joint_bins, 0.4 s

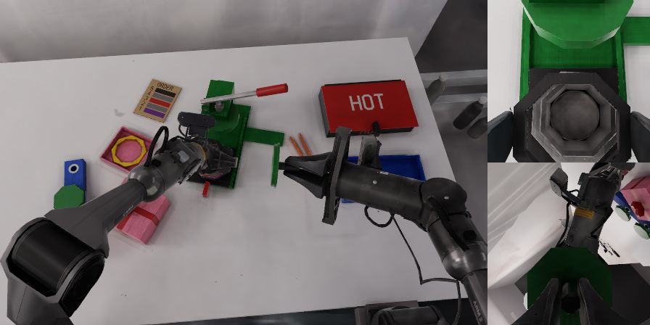R joints 7 64 -39 86 60 22, 249 -98 290, 44 87 -24, -63 11 -77, 12. L joints -39 106 -69 17 27 -36, 385 58 84, 48 -16 -87, -26 -96 3, 81. Camera -3 0 860, 42 -3 -91, -7 -100 0

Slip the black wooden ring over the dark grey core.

128 128 128 128 128 128 0 128 128 128 128 128 128 170
